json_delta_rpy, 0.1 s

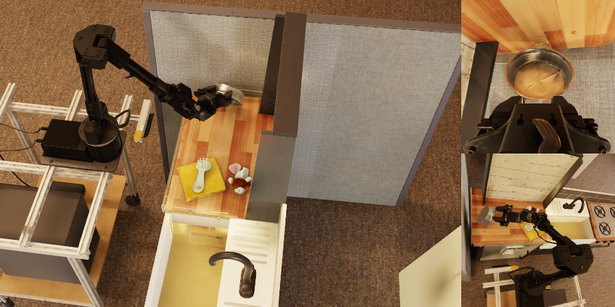R 284 144 112, 29 81 -51, -95 30 -6, 36. Camera 449 -798 1209, -8 57 -82, 99 15 0

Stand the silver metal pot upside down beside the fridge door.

{"arm": {"position": {"x": -1.8, "y": -6.5, "z": -5.1}, "rotation": {"roll": 0.4, "pitch": -0.3, "yaw": 0.4}, "grip": 0.00}}
